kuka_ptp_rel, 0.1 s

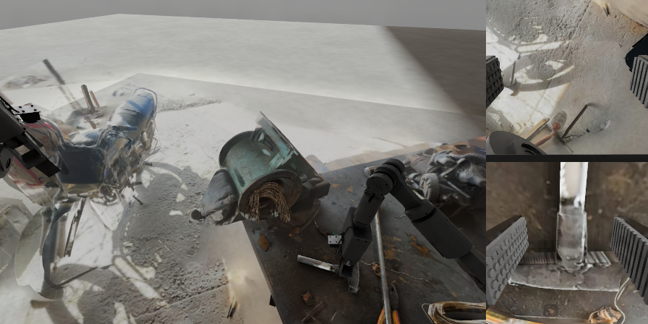R joints -69 77 79 -112 39 118 -30, 410 -288 41, 0 0 -100, 96 -29 0, 58. L joints 8 62 -86 -115 -98 149 -49, 438 404 409, 28 -2 -96, -66 -73 -18, 81. Torso joints 283. Base. Camera 58 -1 698, 79 0 -61, 0 -100 0

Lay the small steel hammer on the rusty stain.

R: PTP_REL {A1 -0.50, A2 -0.39, A3 0.29, A4 -0.22, A5 0.08, A6 -0.39, A7 -0.23}
R: GRIP(51.1)
